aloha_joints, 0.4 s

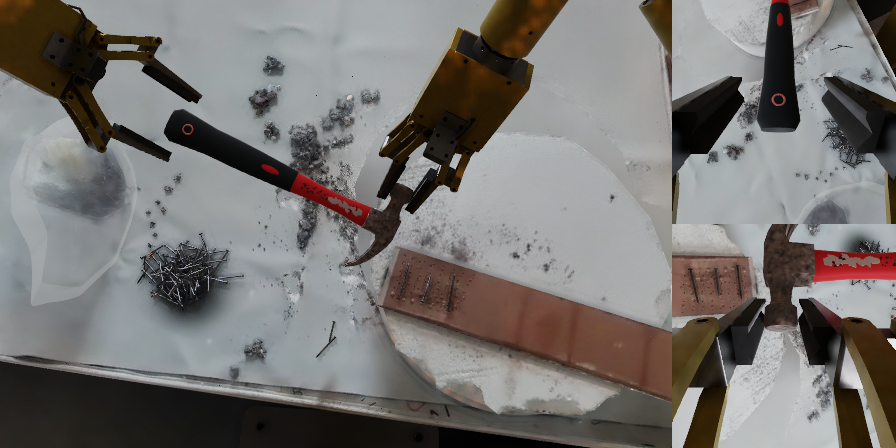R joints -5 75 38 -52 84 110 -109, 410 -98 276, -21 33 -92, 34 91 25, 28. L joints -5 64 -38 -77 -99 101 44, 449 169 365, -2 -54 -84, -89 39 -22, 65. Camera 123 -70 896, 36 8 -93, 6 -100 -6
[-0.091, 1.114, -0.664, -1.353, -1.728, 1.765, 0.770, 0.71, -0.084, 1.307, 0.666, -0.911, 1.471, 1.912, -1.898, 0.31]

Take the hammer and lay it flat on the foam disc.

[0.005, 1.135, -0.623, -1.444, -1.643, 1.646, 0.753, 0.73, -0.084, 1.307, 0.666, -0.911, 1.475, 1.912, -1.899, 0.00]
